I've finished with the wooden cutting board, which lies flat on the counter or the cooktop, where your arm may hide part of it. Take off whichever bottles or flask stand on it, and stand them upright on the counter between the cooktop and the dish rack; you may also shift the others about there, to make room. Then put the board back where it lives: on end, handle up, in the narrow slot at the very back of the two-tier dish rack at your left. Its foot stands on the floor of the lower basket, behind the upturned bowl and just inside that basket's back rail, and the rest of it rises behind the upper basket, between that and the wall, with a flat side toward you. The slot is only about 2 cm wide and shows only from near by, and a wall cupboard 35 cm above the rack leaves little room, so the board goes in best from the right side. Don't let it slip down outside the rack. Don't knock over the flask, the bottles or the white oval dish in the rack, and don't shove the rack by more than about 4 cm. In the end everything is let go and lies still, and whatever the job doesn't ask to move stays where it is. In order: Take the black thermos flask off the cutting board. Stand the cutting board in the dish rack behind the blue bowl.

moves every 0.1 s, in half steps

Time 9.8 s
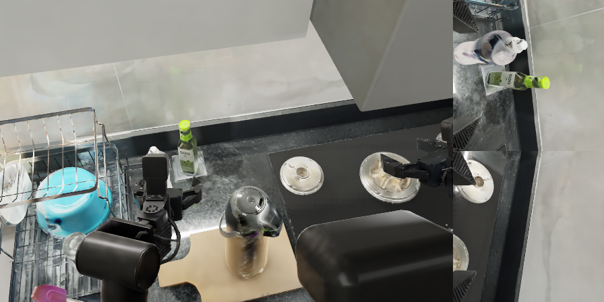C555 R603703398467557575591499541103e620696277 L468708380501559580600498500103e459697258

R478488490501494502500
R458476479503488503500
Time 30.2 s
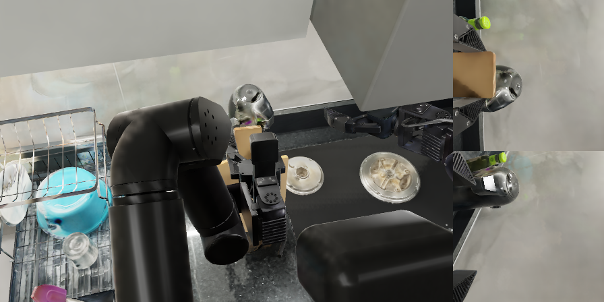C555 R562674414437534570574500567102e637680301 L512679390489533594599499513060e478599329

L512478486514530503490e466504497
L509478488514532501490e448506495
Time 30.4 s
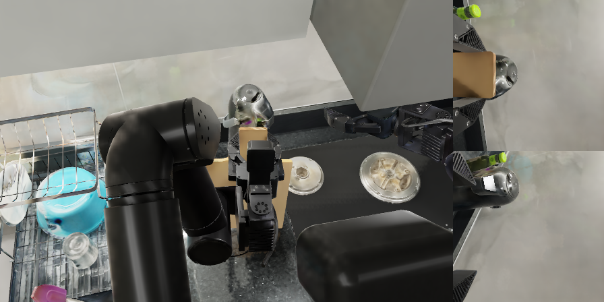C555 R562674414437534570574500567102e637680301 L515675387504526596600499496060e474599328

L499474489515530500490
L492476490515530500490
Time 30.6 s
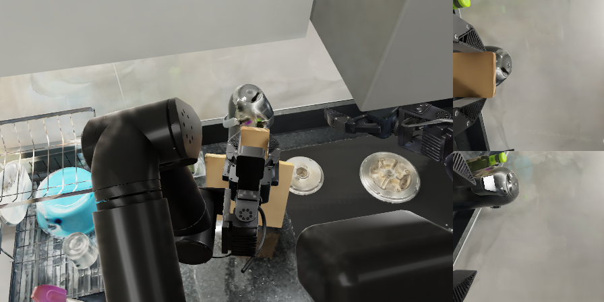C555 R562674414437534570574500567102e637680301 L516673385516521596599499484060e468599327

L494470490515530498490e410508479
L490470491515526498490e396510472
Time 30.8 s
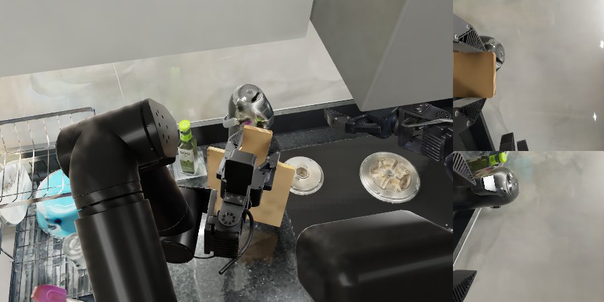C555 R562674414437534570574500567102e637680301 L517670383528516595596500471060e461599326

L483466494512514495490
L485468492509506498490
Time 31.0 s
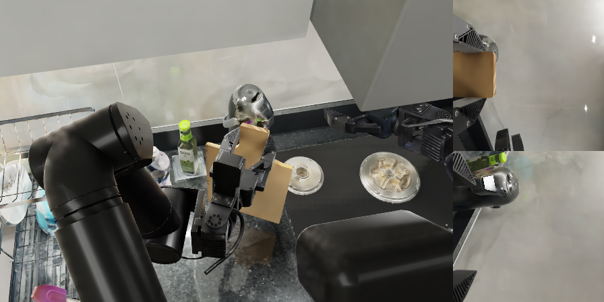C555 R562674414437534570574500567102e637680301 L516667382532512594595500467060e454600323

L495478495504504499490e462498480
L498492500e469504486
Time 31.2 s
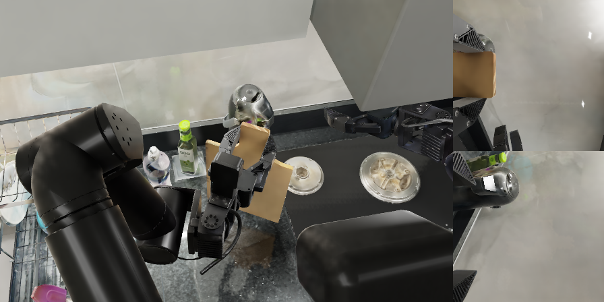C555 R562674414437534570574500567102e637680301 L515666382534511593594501466060e451599322

L495494505
hold
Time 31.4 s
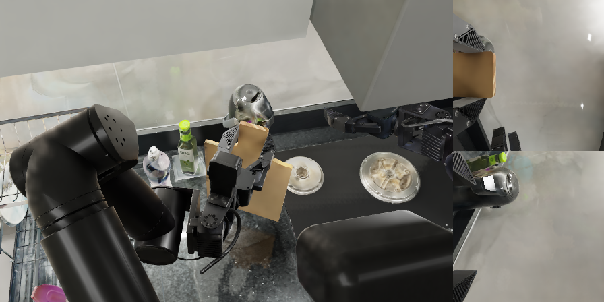C555 R562674414437534570574500567102e637680301 L515665382534511594594500466060e450599321

hold
hold
L494484509
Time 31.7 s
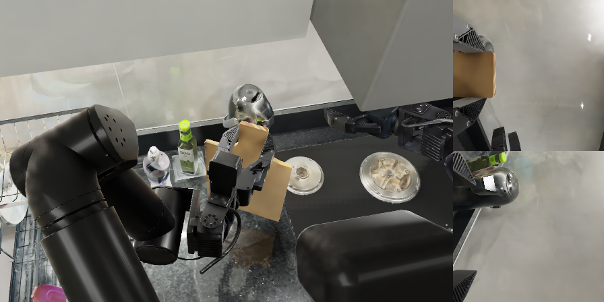C555 R562674414437534570574500567102e637680301 L515665382534511593594500466060e450599321

L487472517
L478448531e457462456
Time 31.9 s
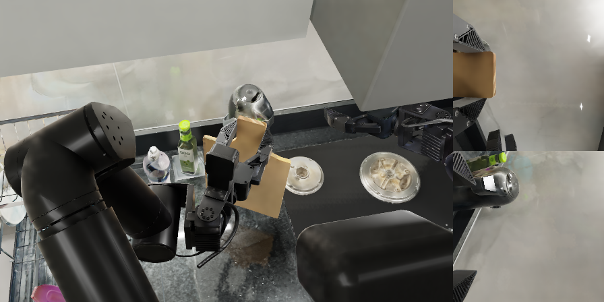C555 R562674414437534570574500567102e637680301 L514662384534512593594500466060e448596318

L473430541e442454436
L456406551505498497490
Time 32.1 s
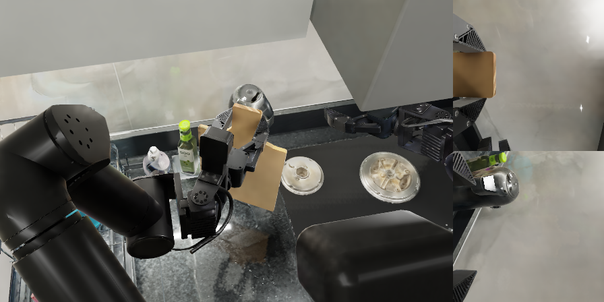C555 R562674414437534570574500567102e637680301 L511656389534513593594500465060e443591312

L453398554507500498490
L434410556506498500490e432470409
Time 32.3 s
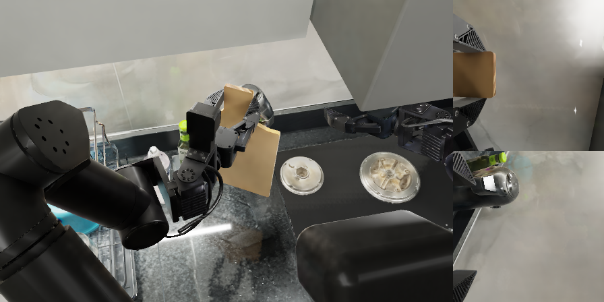C555 R562674414437534570574500567102e637680301 L506648394535512593593500464060e439586304

L425422553e417498405
L400436553505496497490
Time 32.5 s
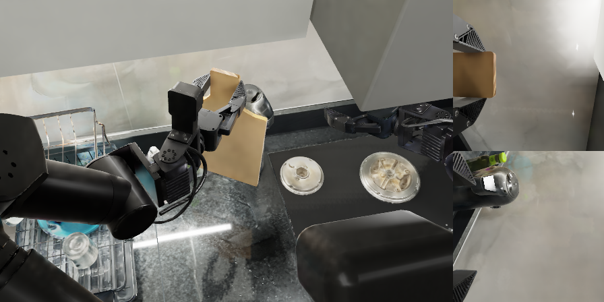C555 R562674414437534570574500567102e637680301 L498642399535512593593500464060e431586296

L395452548505500497490
L385476545e432550433
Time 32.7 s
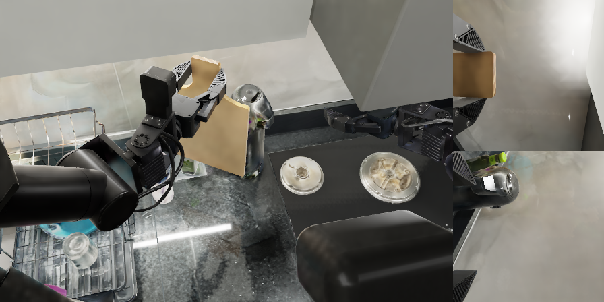C555 R562674414437534570574500567102e637680301 L489640404537512592593500463060e426588289

L384486543e429568437
L380484542505496497490
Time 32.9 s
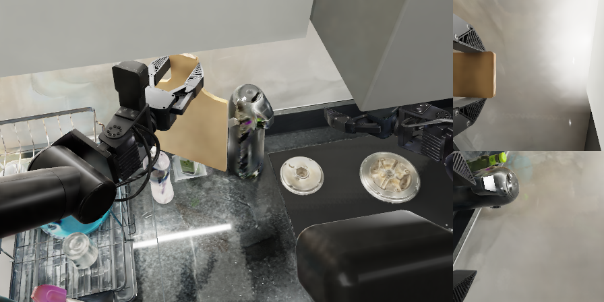C555 R562674414437534570574500567102e637680301 L480640407536512592593500463060e420593284

L385484539
L385490539e467554467
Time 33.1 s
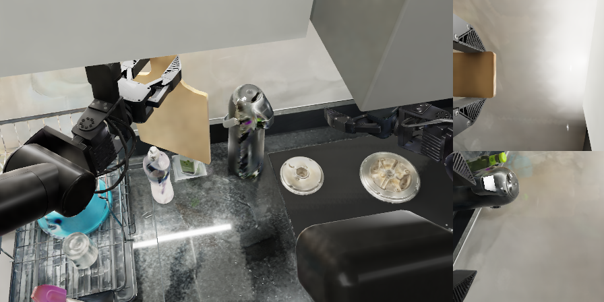C555 R562674414437534570574500567102e637680301 L467639411537511592593501463060e416597280

L387492539e466564471
L384490543503488497490
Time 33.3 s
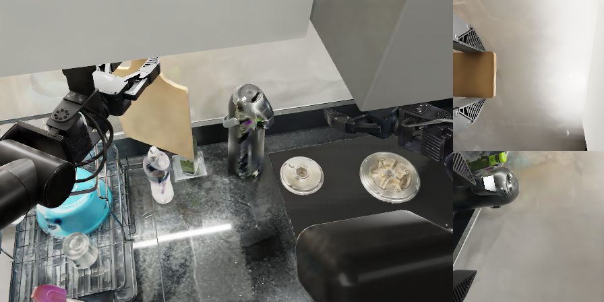C555 R562674414437534570574500567102e637680301 L455638415535510593594501465060e414603278

L388498544500482498490
L416506539498476500490e496524509
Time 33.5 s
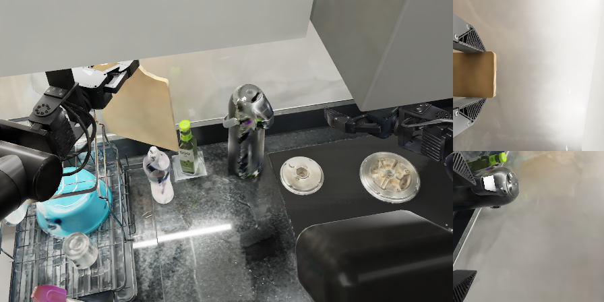C555 R562674414437534570574500567102e637680301 L444638420528510596596500472060e413605279

L435508537500468500490e499520514
L460508529500466498490
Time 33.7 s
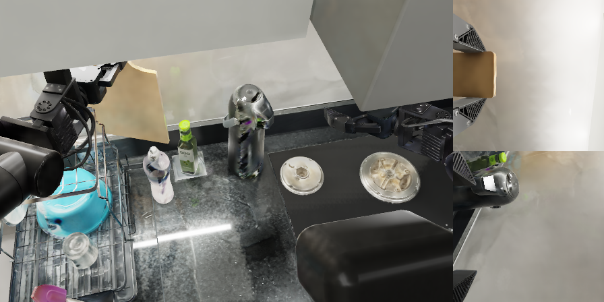C555 R562674414437534570574500567102e637680301 L437638423515510598599500485060e413606280

L473514526498466500490
L492510523498468501490
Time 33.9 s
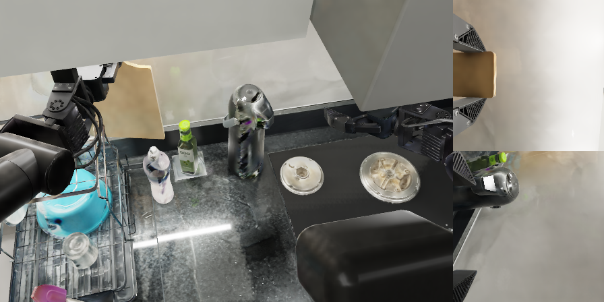C555 R562674414437534570574500567102e637680301 L433640426501511599600500499060e415605284

L495510521500468502490
L490510516500474500490e514502534
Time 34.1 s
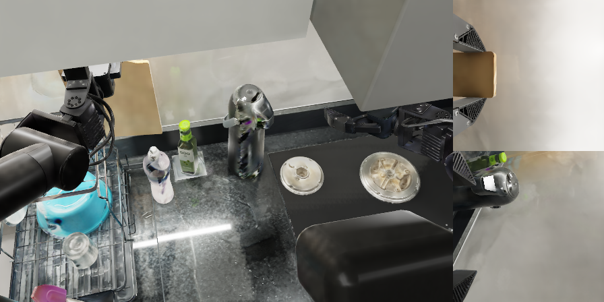C555 R562674414437534570574500567102e637680301 L432640427489511599599500511060e417604287

L479512511498476500490e510506525
L445510498496482499490
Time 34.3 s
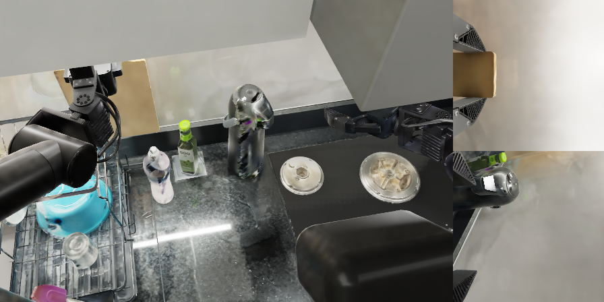C555 R562674414437534570574500567102e637680301 L429642428482512598598500518060e417605289

L426508492496490499490
L402500481498492500490
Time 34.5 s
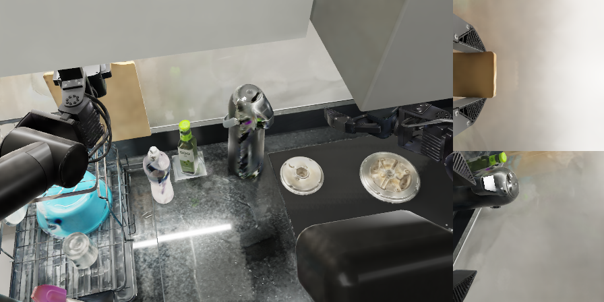C555 R562674414437534570574500567102e637680301 L421643427479514597598500521060e416606287

L402496479
L401494477e475534450
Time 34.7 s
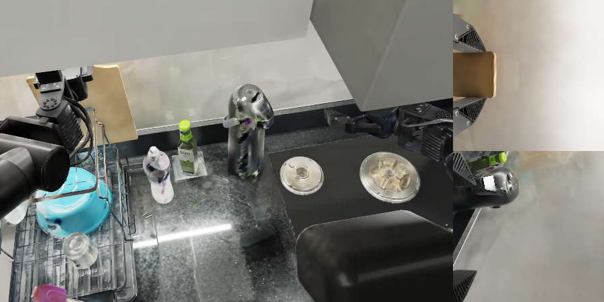C555 R562674414437534570574500567102e637680301 L412644425479514597598501521060e413608282

L403494477500496500490e477536453
L407496476
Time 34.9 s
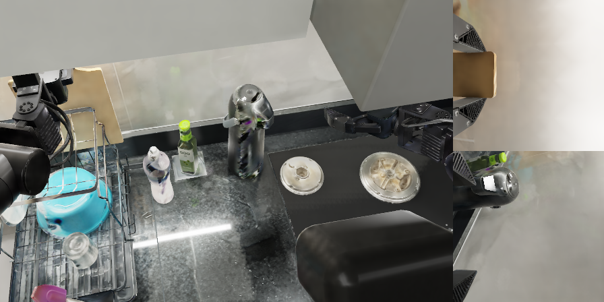C555 R562674414437534570574500567102e637680301 L402644422478515596598501522060e411612278

L419494479499498498490
L436492486
